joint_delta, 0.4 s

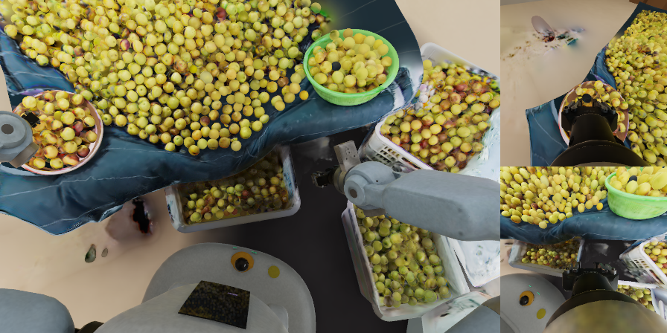R joints 46 51 -121 108 117 -11 20, 427 -173 418, 26 20 -95, 52 -85 -4, 42. L joints 15 5 42 -108 -137 -7 -58, 360 623 520, 28 50 -82, 87 -50 0, 28. Camera 175 -23 1357, 24 5 -97, 21 -98 0

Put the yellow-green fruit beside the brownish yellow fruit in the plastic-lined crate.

R500500500500500500500501 L489517488462493499472513
